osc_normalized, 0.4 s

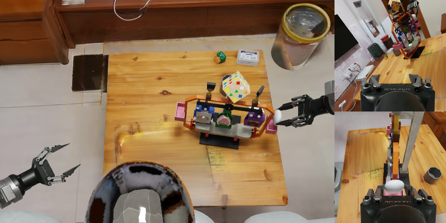R 438 -393 246, 13 62 -77, 99 -15 4, 47. L 307 260 244, 60 -74 -31, -77 -43 -48, 72. Camera -64 -32 1318, 44 0 -90, 0 -100 0

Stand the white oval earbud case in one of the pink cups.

[-0.002, 0.008, -0.005, 0.001, 0.000, 0.001, 0.93, 0.000, 0.000, 0.000, 0.000, 0.000, 0.000, -0.43]
